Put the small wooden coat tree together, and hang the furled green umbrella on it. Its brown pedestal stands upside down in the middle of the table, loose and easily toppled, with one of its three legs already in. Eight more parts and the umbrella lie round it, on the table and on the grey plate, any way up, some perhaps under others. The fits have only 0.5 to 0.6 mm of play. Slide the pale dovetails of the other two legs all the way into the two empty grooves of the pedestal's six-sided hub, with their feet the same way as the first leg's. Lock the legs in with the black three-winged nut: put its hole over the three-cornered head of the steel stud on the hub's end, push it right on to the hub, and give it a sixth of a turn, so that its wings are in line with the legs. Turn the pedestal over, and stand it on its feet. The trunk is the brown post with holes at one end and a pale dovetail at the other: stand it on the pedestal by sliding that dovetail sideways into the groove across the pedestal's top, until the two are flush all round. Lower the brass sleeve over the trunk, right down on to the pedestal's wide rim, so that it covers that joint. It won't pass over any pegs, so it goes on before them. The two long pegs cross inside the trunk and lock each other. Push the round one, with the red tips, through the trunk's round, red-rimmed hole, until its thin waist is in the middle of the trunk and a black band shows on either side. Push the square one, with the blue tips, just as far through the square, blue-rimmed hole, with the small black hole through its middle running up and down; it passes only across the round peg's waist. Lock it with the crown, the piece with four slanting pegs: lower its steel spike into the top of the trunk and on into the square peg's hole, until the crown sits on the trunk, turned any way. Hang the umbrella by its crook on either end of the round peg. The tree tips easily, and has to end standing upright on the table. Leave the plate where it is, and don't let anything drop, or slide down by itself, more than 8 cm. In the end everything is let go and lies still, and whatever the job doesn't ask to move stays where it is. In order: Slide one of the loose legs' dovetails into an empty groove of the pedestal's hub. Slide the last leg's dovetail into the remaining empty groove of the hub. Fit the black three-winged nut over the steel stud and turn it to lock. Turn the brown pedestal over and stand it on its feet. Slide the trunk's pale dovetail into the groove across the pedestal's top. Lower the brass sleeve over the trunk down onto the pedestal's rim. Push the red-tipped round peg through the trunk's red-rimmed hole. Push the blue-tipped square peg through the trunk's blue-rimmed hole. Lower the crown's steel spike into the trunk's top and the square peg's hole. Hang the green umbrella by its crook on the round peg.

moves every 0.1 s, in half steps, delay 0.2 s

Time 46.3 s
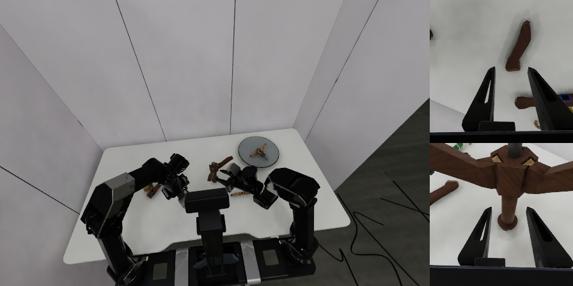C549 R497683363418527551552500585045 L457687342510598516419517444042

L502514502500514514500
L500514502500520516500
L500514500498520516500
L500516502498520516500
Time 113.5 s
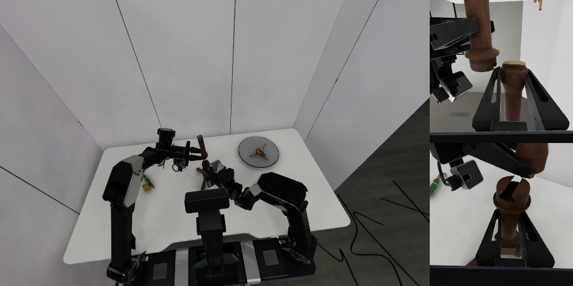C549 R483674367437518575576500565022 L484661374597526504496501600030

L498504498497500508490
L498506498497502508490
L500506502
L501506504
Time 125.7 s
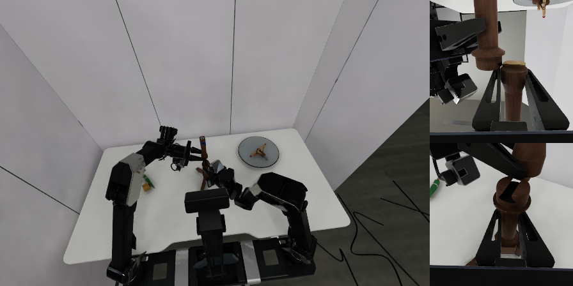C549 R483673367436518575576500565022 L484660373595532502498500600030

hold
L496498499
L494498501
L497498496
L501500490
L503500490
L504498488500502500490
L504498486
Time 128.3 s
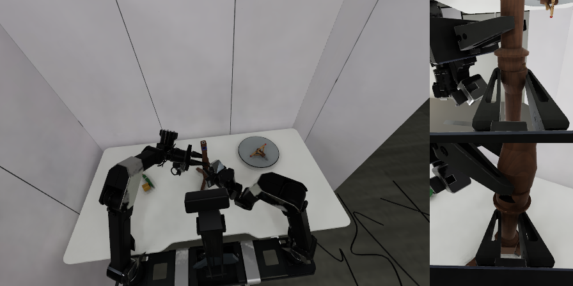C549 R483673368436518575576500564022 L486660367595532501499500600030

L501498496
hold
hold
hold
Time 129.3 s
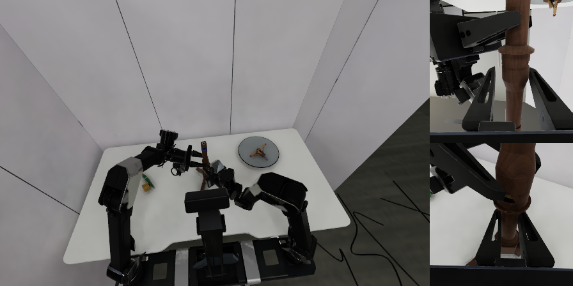C549 R483673367436518575576500565022 L486659366595531500500499600042

L500504502
hold
hold
hold
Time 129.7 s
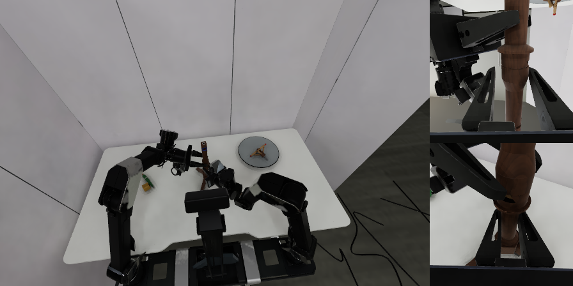C549 R483673367436518575576500565022 L486660366595532500500500600042

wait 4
L469494502500498502500
L441488506
L434484511
L438500524497486508500
L439520530492480517500
L450524526494482517500
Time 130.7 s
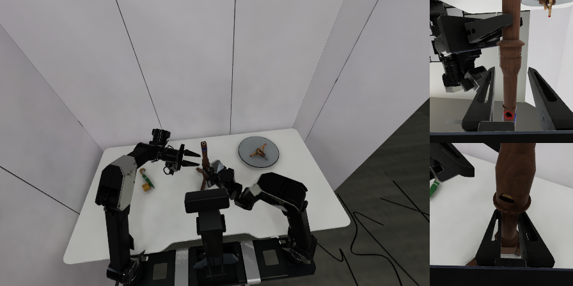C549 R483673367436518575576500565022 L475659367594534502497501600042

L446526523491482519516
L441532520489480523516
L453524518492484517509
L450524513494486517500
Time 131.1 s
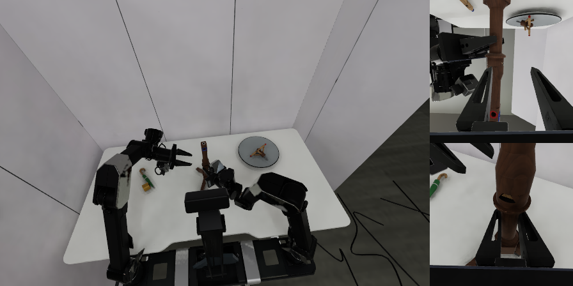C549 R483673367436518575576500565022 L465665372587547511484506598057

L440532510491484523500
L448526509491486519500
L449526505490488517500
L441532500487488522500
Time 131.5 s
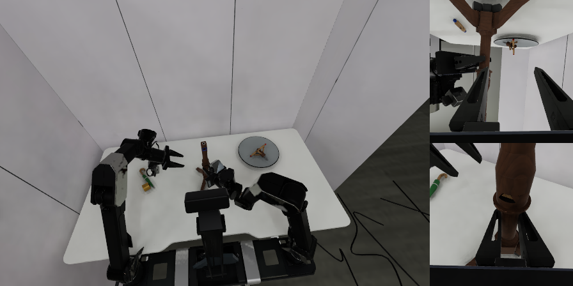C549 R483673367436518575576500565022 L455670374579559517473509596058

L447528501489488519500
L446526497489488519500
L437532491487488522500
L445528493487490518500
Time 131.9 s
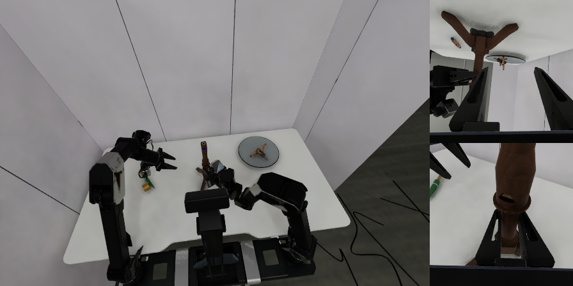C549 R483673367436518575576500565022 L445676373569570517465512593058

L445528489487492518500
L440532482485492522500
L446526483485492520500
L444524480485492518500
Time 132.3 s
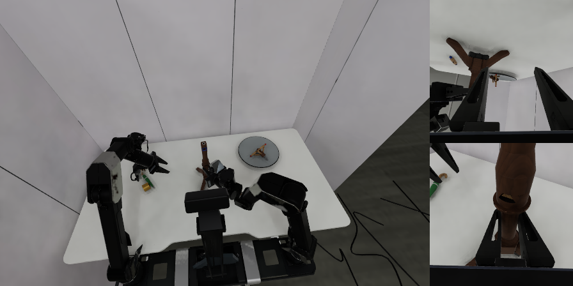C549 R483673367436518575576500565022 L433682370557581513457516589058

L439526476483494522500
L443524476485494518500
L445522472483496518500
L444520466481496520500
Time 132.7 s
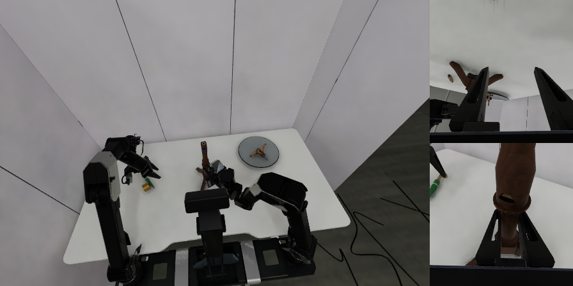C549 R483673367436518575576500565022 L423687366546589507451518585058

L448518469483496518500
L470510484491498509500
L476506485491498507500
L472506482491500509500
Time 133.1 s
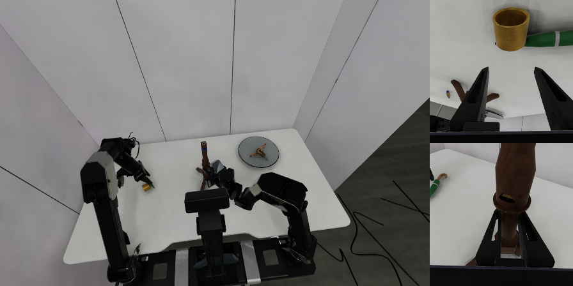C549 R483673367436518575576500565022 L414691361536593498447522582058

L472506482493500509500
L478504485493498507500
L482502485493498507500
L483502488493500505500
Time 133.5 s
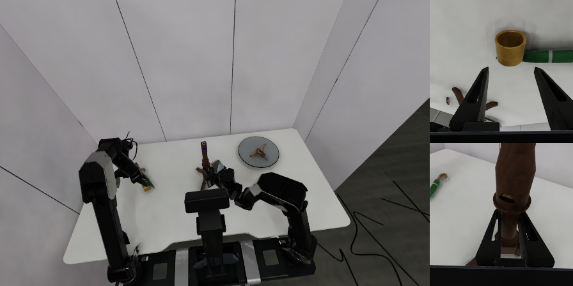C549 R483673367436518575576500565022 L409692358531595494446523581058

L485504490495500505500
L485504490495500505500
L485502490495500505500
L487502490
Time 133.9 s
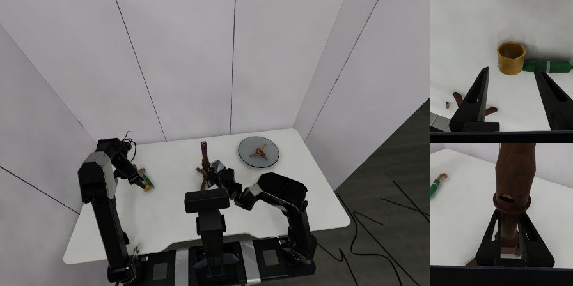C549 R483673367436518575576500565022 L407692356528596491445524580058

L493502495
L496500497
hold
hold
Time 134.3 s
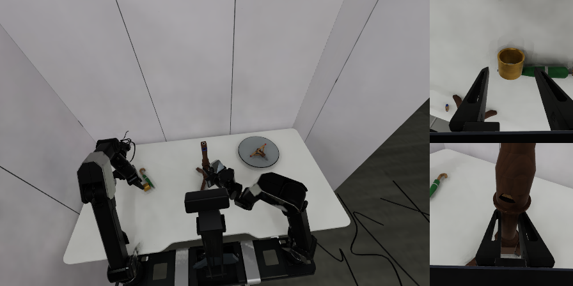C549 R483673367436518575576500565022 L405692355527596489444525579058

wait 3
L504512499
L508520499500500498500
L510522497501500496500
L512518498
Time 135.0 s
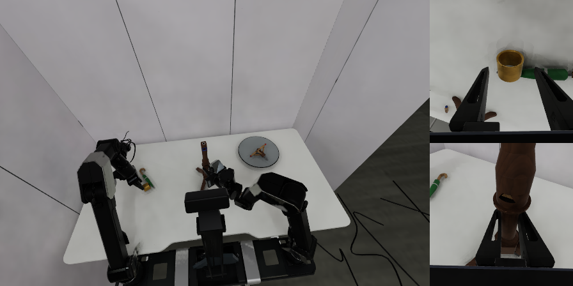C549 R483673367436518575576500565022 L405695355527596489444525579058

L512512498
L510508497502502498500
L508510499
L508512497503500496500
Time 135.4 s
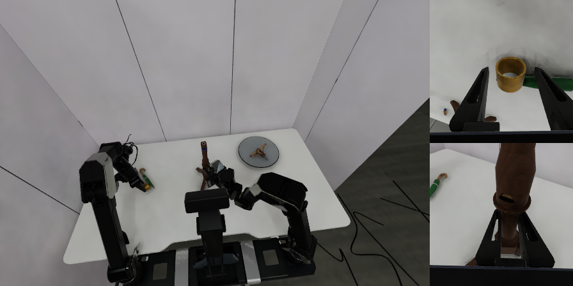C549 R483673367436518575576500565022 L407698354527595489445525580058

L508510497
L506502499
L504500499
L504500501500500498460
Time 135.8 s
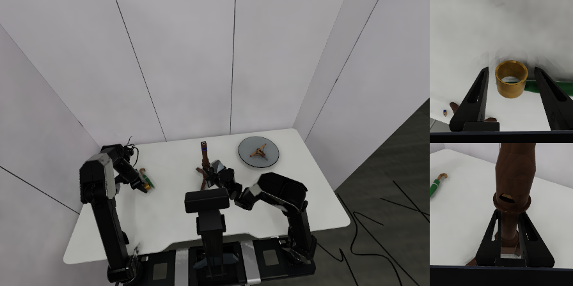C549 R483673367436518575576500565022 L407700354528595490445525580058

L504500499500500498460
L504498501500500500460
L502500500500500500466
L502500500500500500466
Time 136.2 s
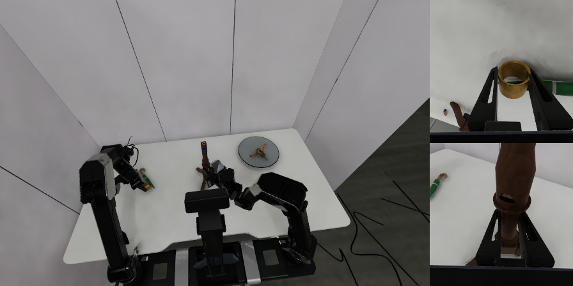C549 R483673367436518575576500565022 L407700354529595490445525580036

L502500500500500500466
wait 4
L502476502
L503452504
L511448520513512496490
L518456529523524493490
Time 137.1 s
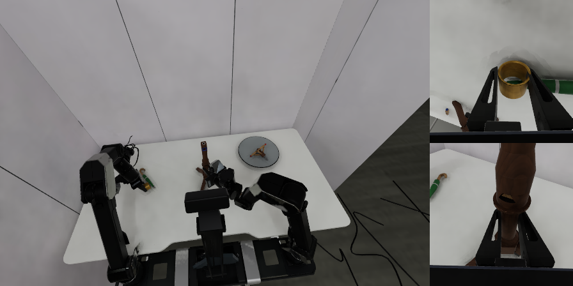C549 R483673367436518575576500565022 L408696353529595488446527580036

L524466531527528494490
L524472531529530494490
L524476531529530494490
L524476530529528494490
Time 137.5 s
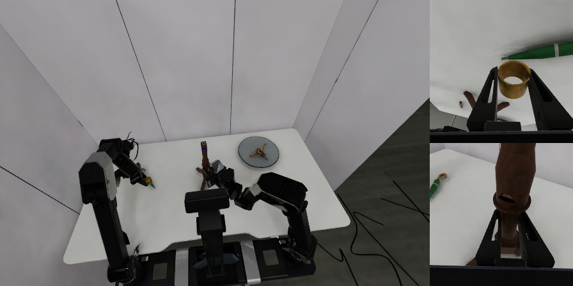C549 R483673367436518575576500565022 L413690359533594497463515592036

L526474530529528494490
L525474528529528496490
L525474526529528496490
L527472526529528496490
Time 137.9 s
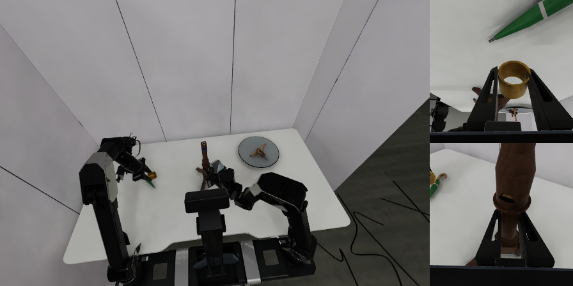C549 R483673367436518575576500565022 L418687364537593507484499599036

L527472524529528496490
L527470524529528496490
L527470522529528498490
L527468522531528498490
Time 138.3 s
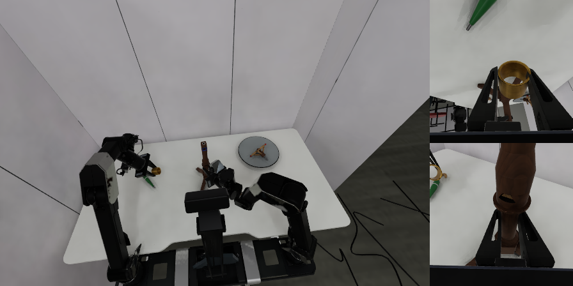C549 R483673367436518575576500565022 L423683368542589516504481598036

L529466522531528498490
L528466520531528498490
L528466520531528498490
L528464518531528498490
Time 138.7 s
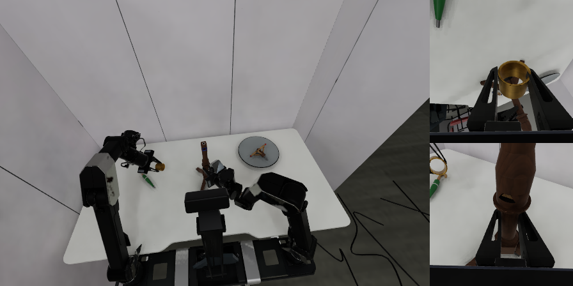C549 R483673367436518575576500565022 L429678372548585523523462590036

L530464518531528498490
L530462518531526498490
L528462516532526500490
L528462514532528500490
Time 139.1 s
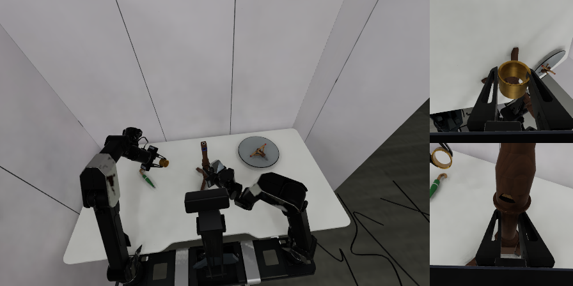C549 R483673367436518575576500565022 L434673375554579529539446575036

L531460510532526500490
L529460510530526500490
L529458508533526498490
L529460510533526498490
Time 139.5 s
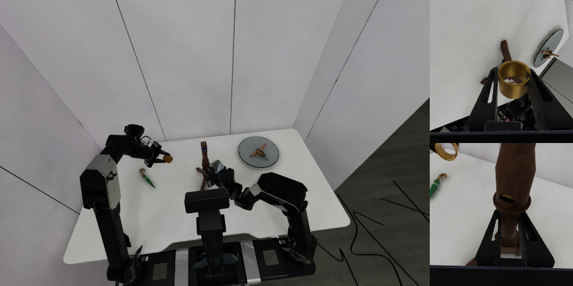C549 R483673367436518575576500565022 L440667377559573534552433553036

L529458506532526500490
L530460504530524500490
L530456504534524501490
L530456504534524501490
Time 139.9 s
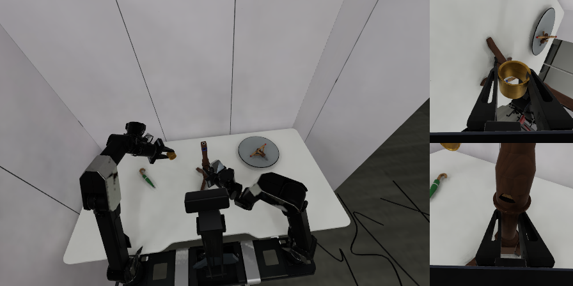C549 R483673367436518575576500565022 L446661379566566536560425528036

L530456500534524501490
L528456500534524501490
L529454498534524501490
L529454498534524501490
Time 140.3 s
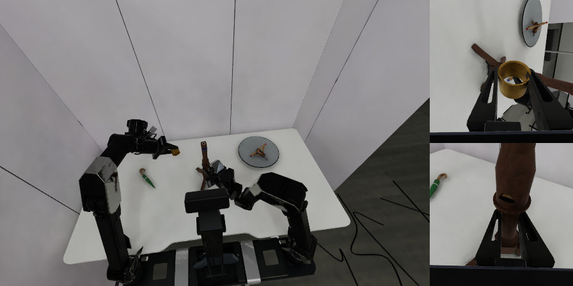C549 R483673367436518575576500565022 L452654379572558538563422499036

L529454496534524501490
L529454496534522499490
L529452494536522499490
L528452490536522501490
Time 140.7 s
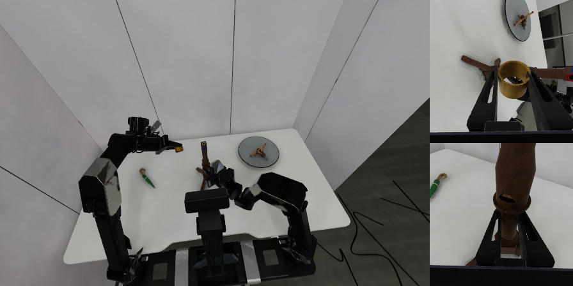C549 R483673367436518575576500565022 L458647378578550538561426472036

L526456487534522501490
L526454489534520501490
L526452489536520499490
L526450485538522499490
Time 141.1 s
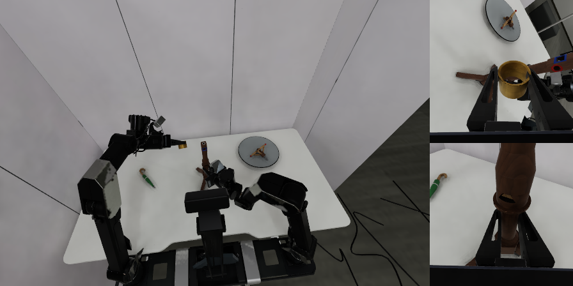C549 R483673367436518575576500565022 L463640377583543536556436447036

L524452483536520499490
L524454483536520499490
L527452481538520499490
L527452481536518499490
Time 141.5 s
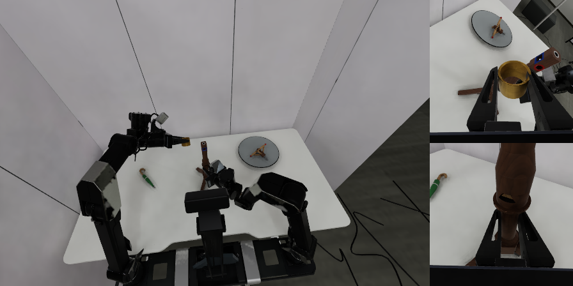C549 R483673367436518575576500565022 L468633374588534532546452425036

L527452479538518499490
L525452477538518499490
L526454475539518497490
L526452475539518497490
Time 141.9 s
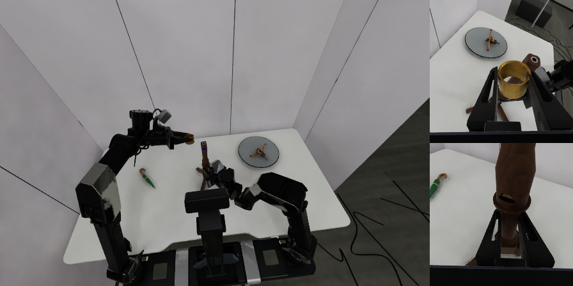C549 R483673367436518575576500565022 L474626371592527528535473411036

L533460478536518499490
L538470485531514498490
L536476491523512497490
L525498497512506500490
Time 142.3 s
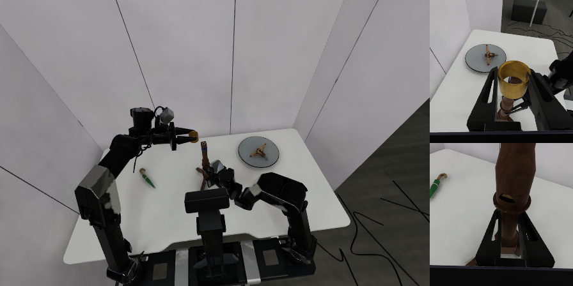C549 R483673367436518575576500565022 L480618367595520523524495403036

L520512503
L516516504
L512514504
L510510503
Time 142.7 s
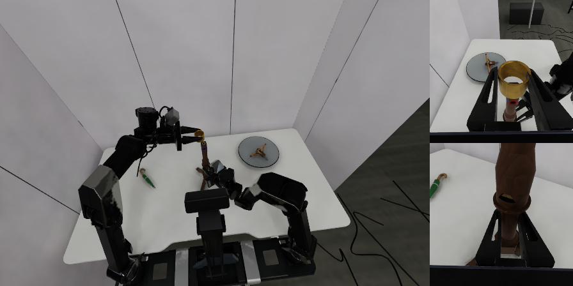C549 R483673367436518575576500565022 L484619366596519521521501402036

L510510503
L512508504
L510508503
L506506503
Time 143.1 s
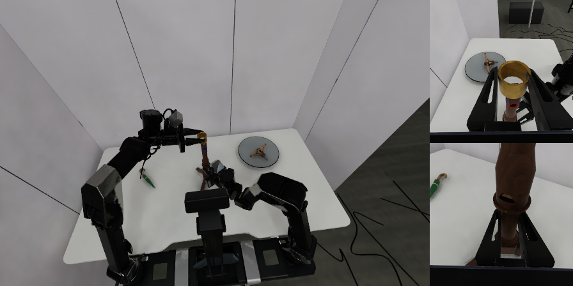C549 R483673367436518575576500565022 L486621366596519521521501402036

L502502502
hold
L499498504
L499498504
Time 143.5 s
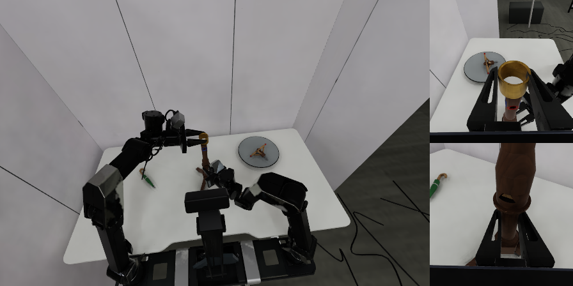C549 R483673367436518575576500565022 L487623367596519521521501402036

L499498504
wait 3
L496502497
L495508493502498498490
L497512492
L497502492
L497496494
L499496496
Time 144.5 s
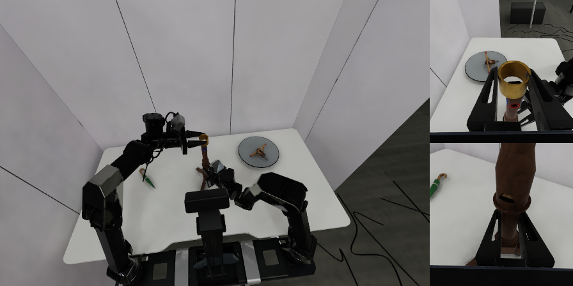C549 R483673367436518575576500565022 L487624366596518522522501402036

L499496496
L499496496
L498498498
hold
hold
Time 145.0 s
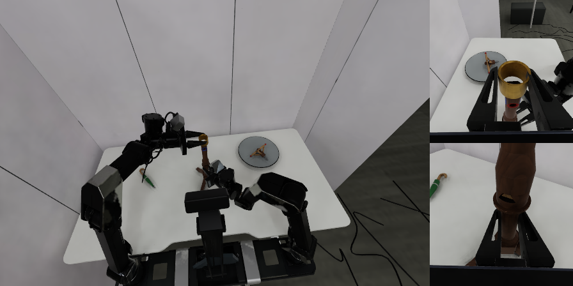C549 R483673367436518575576500565022 L487624366596518522522501402036

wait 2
L500502498
L500502498500498500490
L498506500
L500508498
L500514500
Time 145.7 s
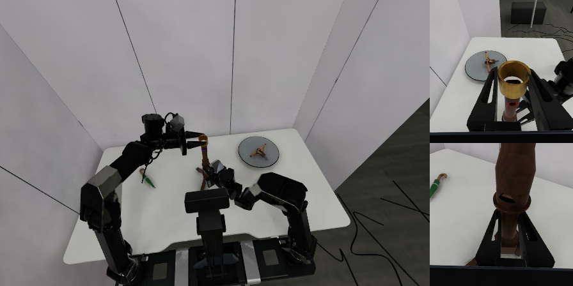C549 R483673367436518575576500565022 L486625366596518523523501403036

L500516500
L500512500
L500506500
hold
